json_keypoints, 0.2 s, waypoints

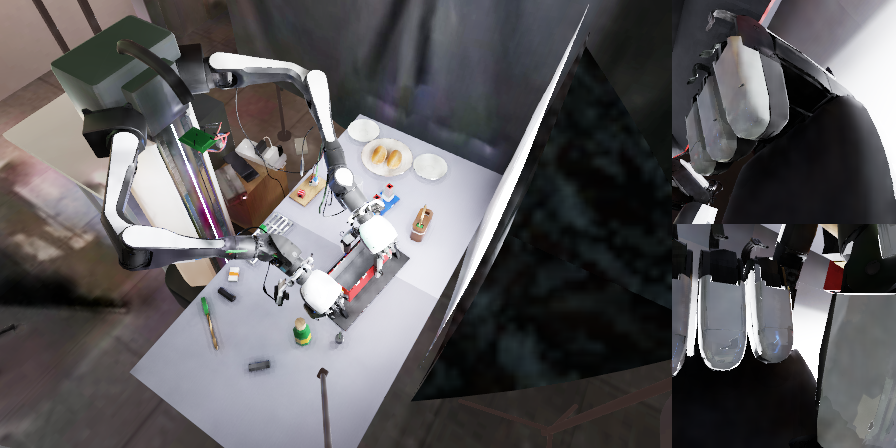R 537 -153 74, 11 46 -88, -98 18 -3, 18, tips 34 91 71, 35 46 75, 22 74 4, 40 70 -7, 51 71 -24. L 563 15 77, -17 -66 -73, 98 -19 -5, 92, tips 28 -127 86, 30 -8 90, 20 -70 21, 33 -71 6, 48 -69 -7. Camera 799 -554 1161, -28 49 -83, 87 50 0
{"right": {"points": [523.2, -208.5, 179.5, 555.1, -156.6, 74.4, 518.0, -149.8, 73.2], "thumb": [33.6, 91.2, 70.6], "index": [35.1, 46.5, 75.5], "middle": [22.3, 74.3, 4.5], "ring": [39.7, 70.2, -7.0], "little": [51.3, 71.3, -23.7]}, "left": {"points": [582.5, 94.4, 164.6, 617.5, 3.7, 74.6, 507.5, 25.6, 79.8], "thumb": [28.2, -126.6, 85.7], "index": [30.3, -7.6, 89.8], "middle": [19.6, -69.9, 20.8], "ring": [32.8, -70.7, 6.2], "little": [47.8, -69.3, -7.2]}}

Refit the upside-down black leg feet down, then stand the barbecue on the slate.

{"right": {"points": [522.8, -207.5, 177.4, 544.2, -153.6, 71.9, 524.5, -150.2, 71.6], "thumb": [33.6, 91.5, 70.7], "index": [35.1, 46.4, 75.5]}, "left": {"points": [582.8, 93.1, 178.5, 621.1, 2.0, 88.4, 505.1, 24.7, 93.8], "thumb": [28.4, -126.1, 85.7], "index": [30.3, -7.7, 89.8]}}
